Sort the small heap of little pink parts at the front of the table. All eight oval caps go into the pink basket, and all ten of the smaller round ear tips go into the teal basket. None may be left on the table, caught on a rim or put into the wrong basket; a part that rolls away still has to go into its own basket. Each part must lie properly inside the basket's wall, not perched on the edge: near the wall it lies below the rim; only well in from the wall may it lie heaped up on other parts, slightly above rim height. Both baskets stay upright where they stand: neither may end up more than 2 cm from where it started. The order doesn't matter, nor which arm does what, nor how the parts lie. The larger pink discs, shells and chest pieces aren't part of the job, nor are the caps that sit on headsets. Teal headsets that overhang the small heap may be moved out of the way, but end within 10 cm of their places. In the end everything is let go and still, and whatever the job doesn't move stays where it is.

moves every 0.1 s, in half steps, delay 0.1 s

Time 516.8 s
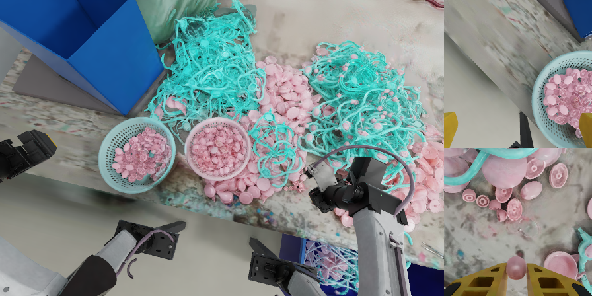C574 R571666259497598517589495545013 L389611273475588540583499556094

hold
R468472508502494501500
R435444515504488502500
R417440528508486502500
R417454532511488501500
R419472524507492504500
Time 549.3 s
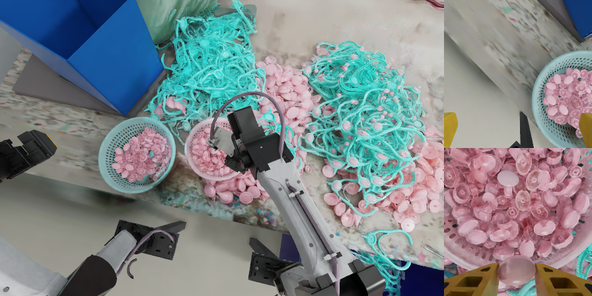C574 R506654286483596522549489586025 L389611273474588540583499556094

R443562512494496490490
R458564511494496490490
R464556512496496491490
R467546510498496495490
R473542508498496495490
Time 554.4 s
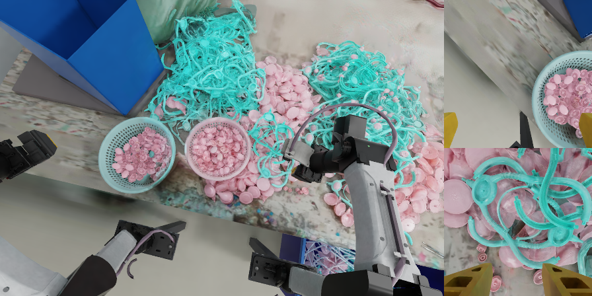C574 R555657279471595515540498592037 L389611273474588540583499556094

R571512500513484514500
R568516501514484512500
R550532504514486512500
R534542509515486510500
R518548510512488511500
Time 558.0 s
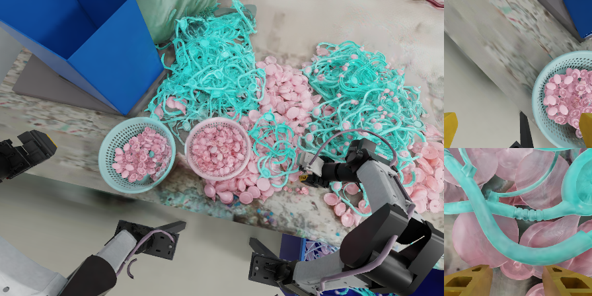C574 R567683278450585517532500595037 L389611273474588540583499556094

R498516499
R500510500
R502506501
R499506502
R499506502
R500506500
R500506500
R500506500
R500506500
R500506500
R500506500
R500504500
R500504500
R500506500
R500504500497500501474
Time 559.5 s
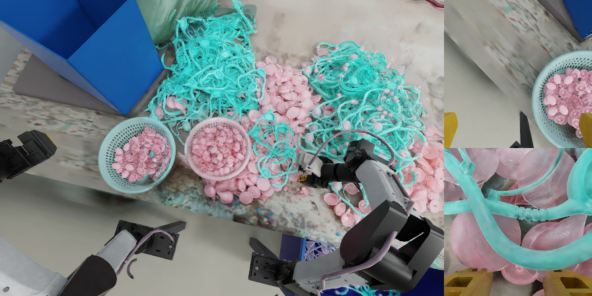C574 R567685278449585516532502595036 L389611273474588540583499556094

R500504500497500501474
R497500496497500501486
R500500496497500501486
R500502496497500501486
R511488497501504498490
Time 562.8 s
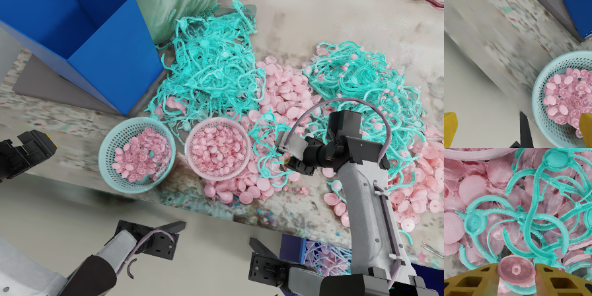C574 R545654286466591523540492591026 L389611273474588540583499556094

R420508522492514486490
R421506528493514487490
R422510530493514487490
R424520531492514486490
R422526530492512486490
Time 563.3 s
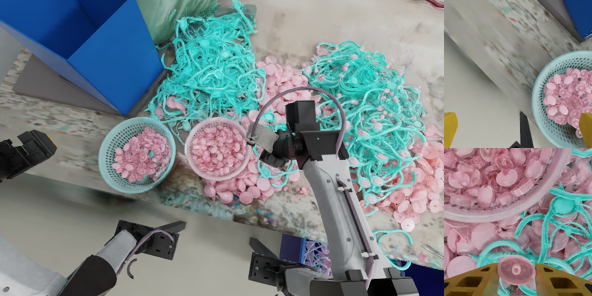C574 R526653290474594522544491589026 L389611273474588540583499556094

R421526532492512485490
R420526530492512485490
R424540527491512484490
R431554522491512484490
R442562519491512484490
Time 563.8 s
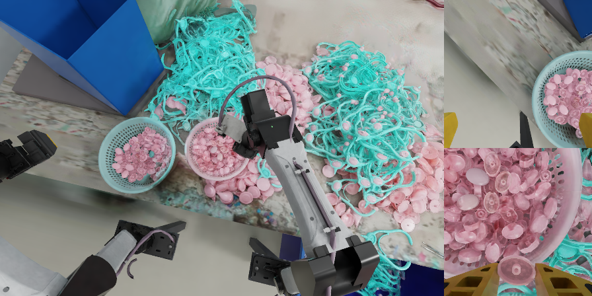C574 R511655296481596522547489588026 L389611273474588540583499556094

R458554514493510487490
R470550513495508488490
R478548511498506492490
R478552511498502492490
R481552506495500493490
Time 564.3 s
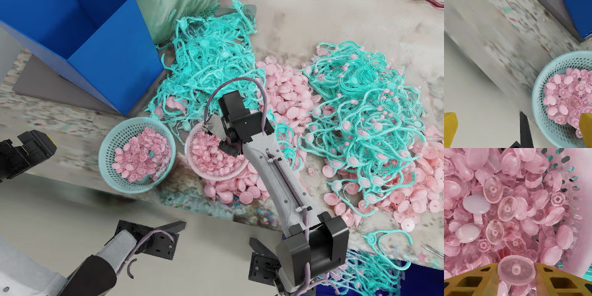C574 R504661299487597520551489586026 L389611273474588540583499556094

R484552500495500493490
R484548500495500493490
R486544497495500493490
R487550495493498492490
R486550497495498493490
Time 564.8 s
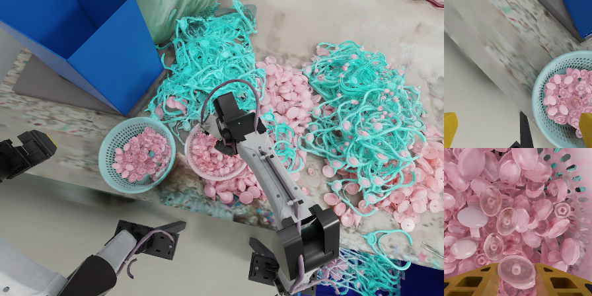C574 R501665300489597520552489585026 L389611273474588540583499556094

R489546496495498493490
R490542493495498493514
R493540492492498493512
R494540490492498493508
R494540490492498493500
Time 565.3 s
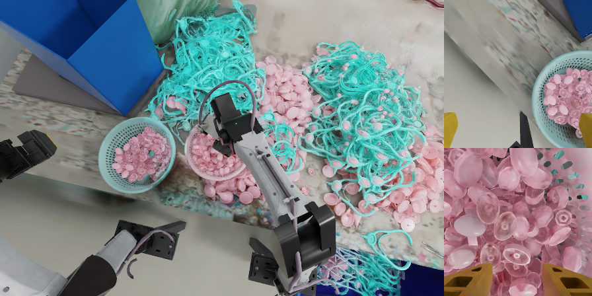C574 R500666301489597521552488585037 L389611273474588540583499556094

R494536490492498493500
R496532491494498494500
R499520493
R502510496
R502506496
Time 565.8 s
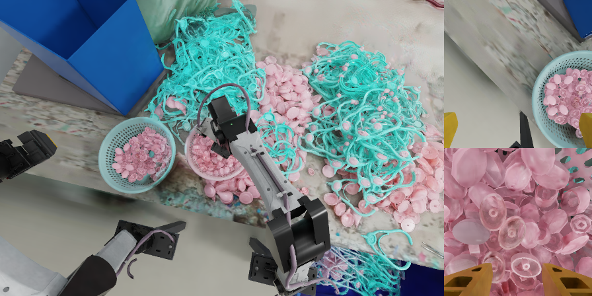C574 R500670300491598518551489585037 L389611273474588540583499556094

R501504498
R501504498
hold
hold
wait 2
R516462488500500500485
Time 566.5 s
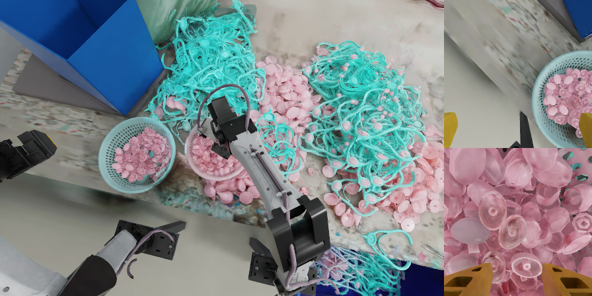C574 R500671299492598518551489585037 L389611273474588540583499556094

R533422477501500503485
R561400463503500506492
R577378462514500512500
R590396460516500513500
R584430455511498513500
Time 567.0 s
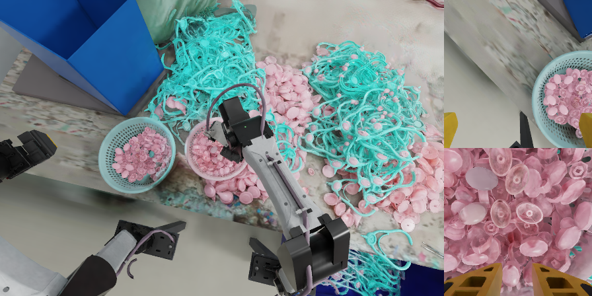C574 R511659292492598517553490584021 L389611273474588540583499556094

R573460449507494513500
R570474451507494513500
R568472455509492512500
R567470457511492513500
R567472457511492513500
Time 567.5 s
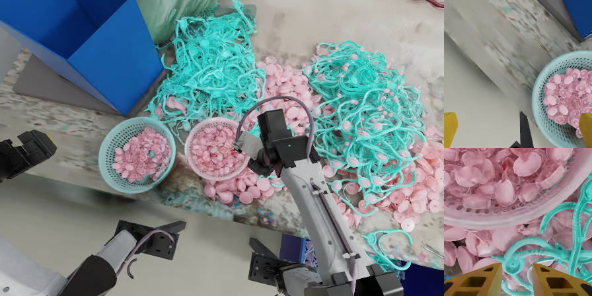C574 R528658281488598517555492583021 L389611273474588540583499556094

R568474455511492513500
R565476456511492513500
R565480456511492513500
R563482455512490511500
R562486452510490510500
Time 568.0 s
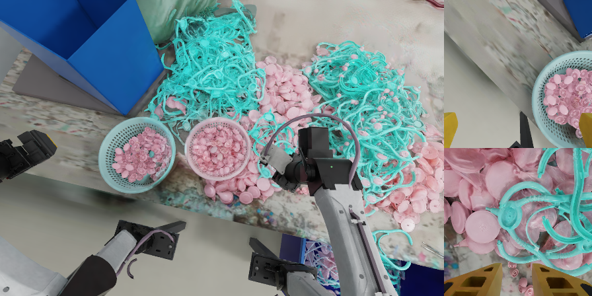C574 R544658272483597519557494582021 L389611273474588540583499556094

R557498454510490510500
R556510455510490510500
R552518458510488510500
R539532471513488509500
R523542483515488510500
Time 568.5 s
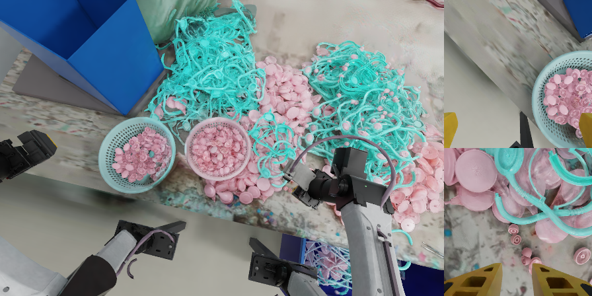C574 R556663263479596519558497581021 L389611273474588540583499556094

R511546488513490509500
R507532492511492508500
R500530496507494508500
R496528500507494508500
R495526502505496507500
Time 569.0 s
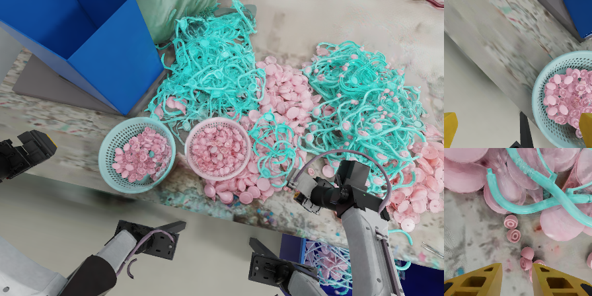C574 R560673260476595522556495583021 L389611273474588540583499556094

R496520500505496507500
R497514501506498506500
R497510501504498505500
R496508503504498505500
R496510503504498505500
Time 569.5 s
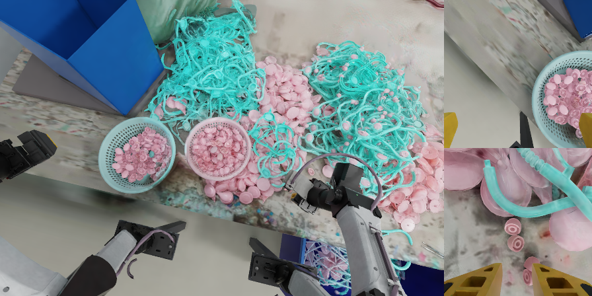C574 R559679260475594522555495583021 L389611273474588540583499556094

R496510503504498505500
R495506502503498506500
R496498503504500505500
R496494503506498506500
R496492503506498506500
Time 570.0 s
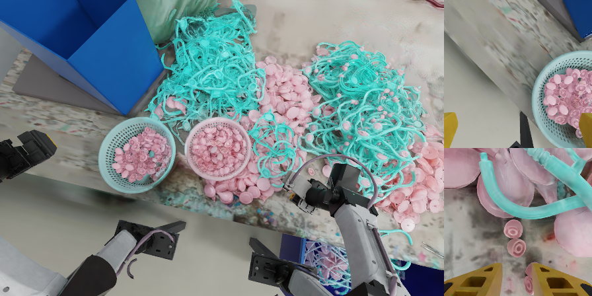C574 R559681260475594522555496583021 L389611273474588540583499556094

R498492504506498506500
R498492504507500504500
R498492504505500503500
R499492502
R501492503
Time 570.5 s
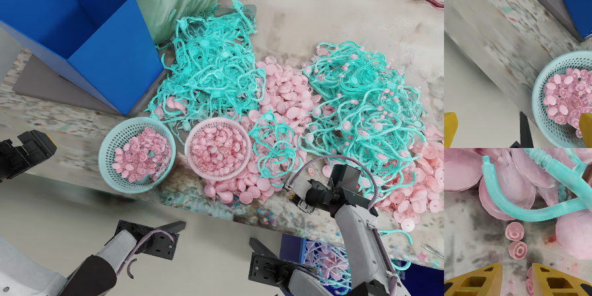C574 R558681260472593523555496583021 L389611273474588540583499556094

R501492503
R501494503
R502496501
hold
hold
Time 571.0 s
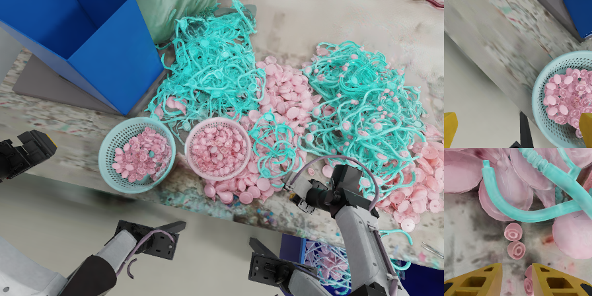C574 R559681261472593524555495583021 L389611273474588540583499556094

hold
R491504504501498507500
R485508508500498513500
R482510508500498516500
R487518507498498512500
R493520508498500508500
R497524505495500504500
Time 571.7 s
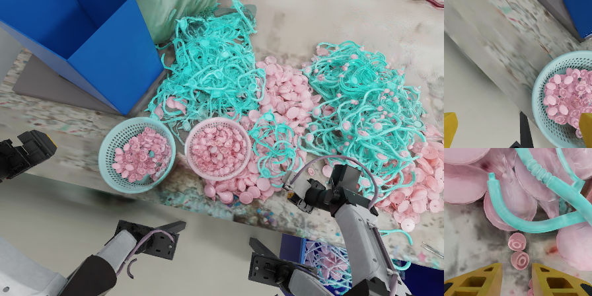C574 R556682261467591525554497584021 L389611273474588540583499556094

R498526504494500506500
R498528504493500505500
R498522504495500504500
R500516504
R500510504
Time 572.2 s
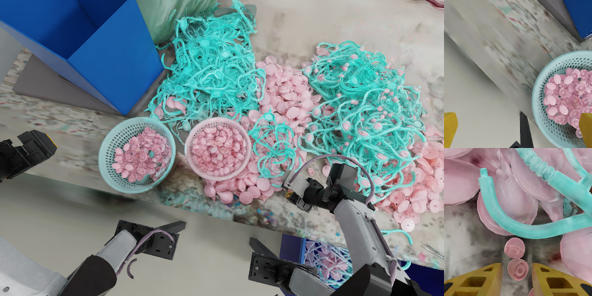C574 R556684262465591523554499584021 L389611273474588540583499556094

R499510502
R499510502
R500510500
R500508500
R501504503
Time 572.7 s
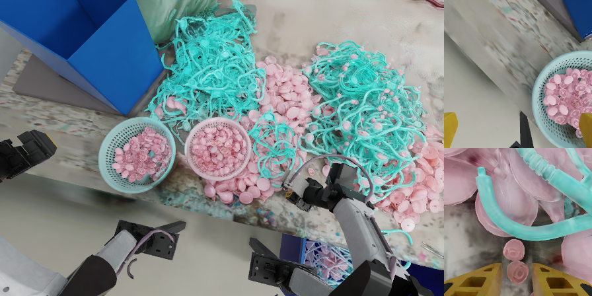C574 R556685262465591522554501584021 L389611273474588540583499556094

hold
hold
R502500501500500500487
R502500501500500500487
R500500500498500499495
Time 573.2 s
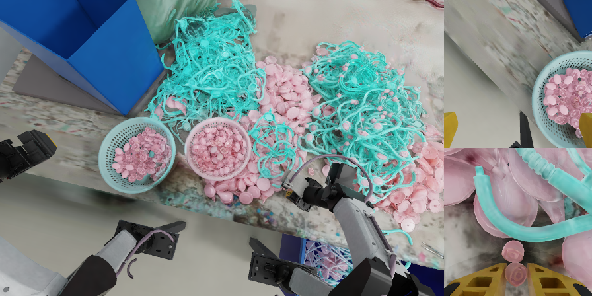C574 R556686262464591522554501584014 L389611273474588540583499556094

R502500501498500499495
R502500501498500499495
R508486502504502497504
R515474501507506495500
R522452494511510492500
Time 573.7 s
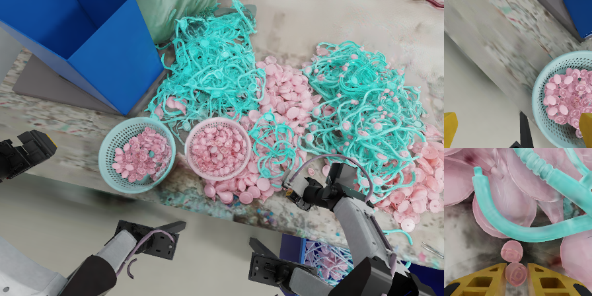C574 R557686262464591523555501584014 L389611273474588540583499556094

R524432486514512492500
R517396489511510492500
R511374497508504493500
R512402511511502492500
R514444517511502492500
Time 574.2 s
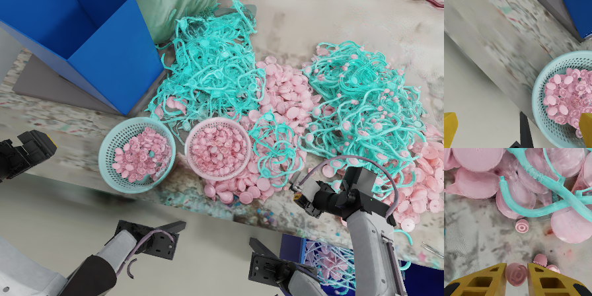C574 R559667260467590528559496581014 L389611273474588540583499556094

R505480503505502496500
R503490499
R503490499
R504490500
R504490500
R503490499
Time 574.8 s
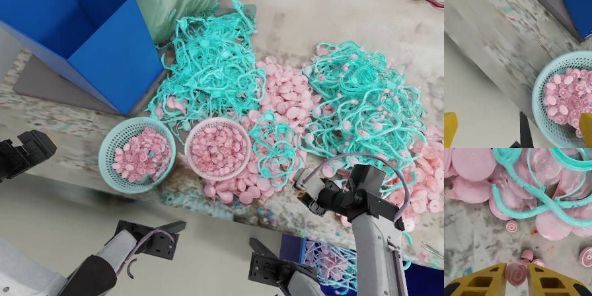C574 R559666260468590529559495581014 L389611273474588540583499556094

R504492502
R504496502
hold
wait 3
R464474508500498500500
R431446515500496500500
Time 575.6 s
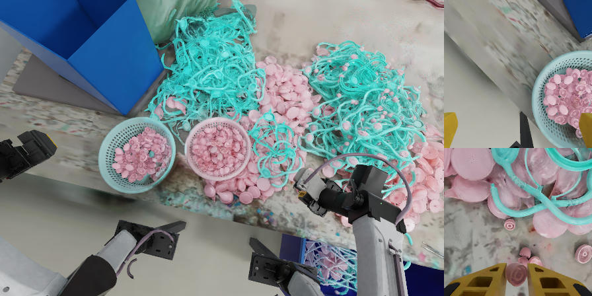C574 R559665260469591529559494580014 L389611273474588540583499556094

R411442522503496499500
R412456523504498502500
R416476516
R418490517496502503500
R416494520
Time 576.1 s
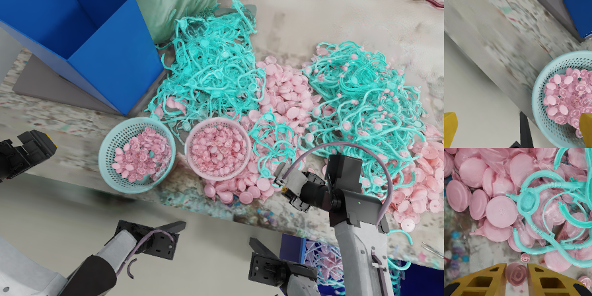C574 R541656264468590528554493584014 L389611273474588540583499556094

R415496522500504500500
R416498520500504500500
R418498521
R418502521498504499500
R415508522498504499500
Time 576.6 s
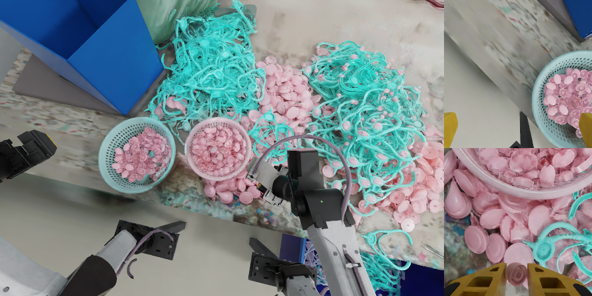C574 R525654267467590530551490585014 L389611273474588540583499556094

R416512520496502498500
R416510520
R417510523496502498500
R414508524
R415510522499502497500
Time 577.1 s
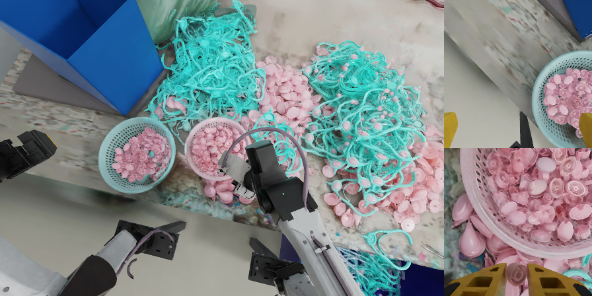C574 R505654272466590529549490587014 L389611273474588540583499556094

R413510521501500498500
R413512521
R413512521499500497500
R411512522
R411512522501500498500
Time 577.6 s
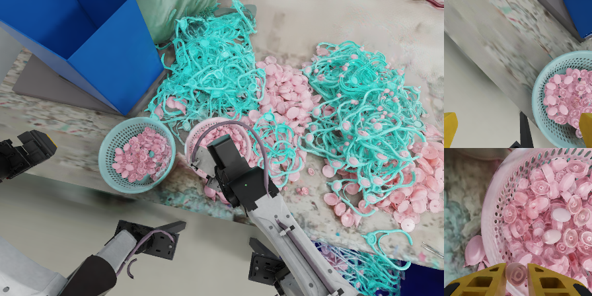C574 R489654275466589529547490588014 L389611273474588540583499556094

R412512520501498498500
R412514520
R409514521502498496500
R409518517
R410520515498498495500
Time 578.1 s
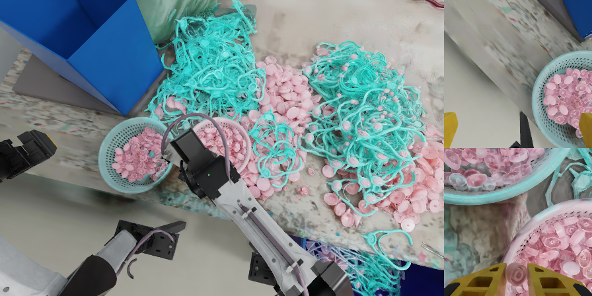C574 R471653280464589529544489589014 L389611273474588540583499556094

R413520514498496495500
R412520516
R410520515500496496500
R408522514
R409524512500496496500
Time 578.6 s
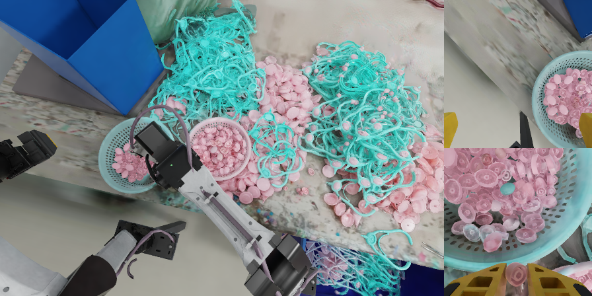C574 R451653285464589529541488590014 L389611273474588540583499556094

R411532513
R411540513500496496500
R416544511500496496500
R438542505500496496500
R452550501
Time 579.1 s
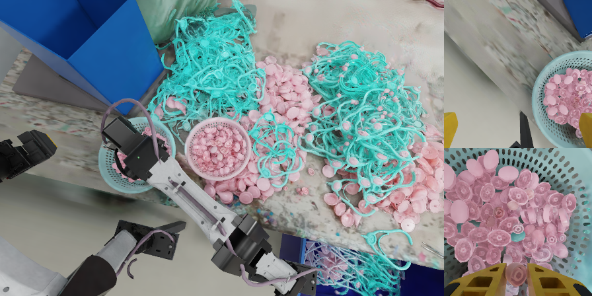C574 R435655289463588528539487591014 L389611273474588540583499556094

R462552500
R464556499498498495500
R469558494499496493500
R473556492499496493500
R474548493499496493500
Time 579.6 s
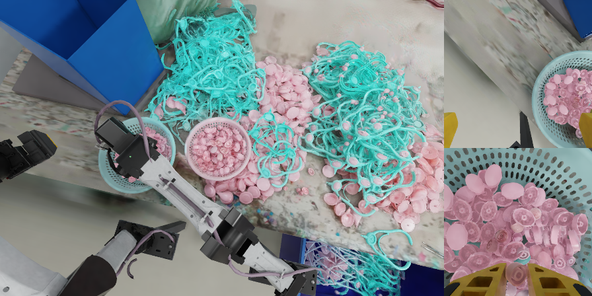C574 R430660290462588528538487591014 L389611273474588540583499556094

R476544494500496496500
R478544495498496495500
R479548493498496495500
R480548491498496495500
R483546489499496493500
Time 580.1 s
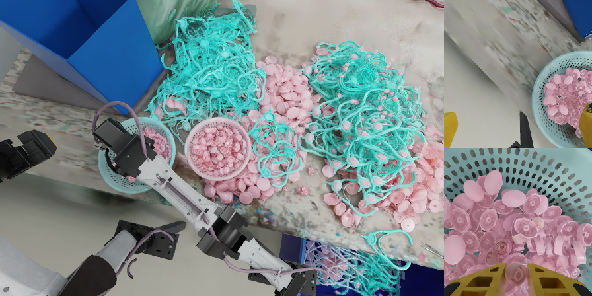C574 R428662291462588529538487592014 L389611273474588540583499556094

R483540489498496495500
R483536489500496496516
R485536490498496495516
R488536489498496495510
R488536489498496495500
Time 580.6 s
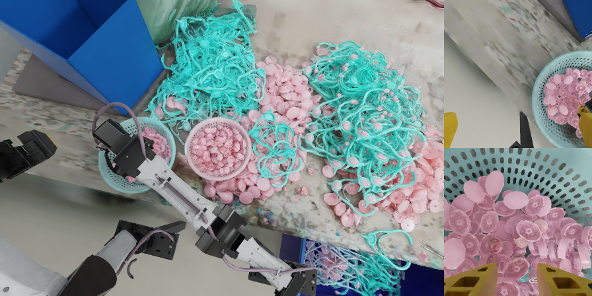C574 R427663291462588529538486592029 L389611273474588540583499556094

R489538487499496493500
R491538488499496493500
R492534489498496495500
R497526494
R503516499
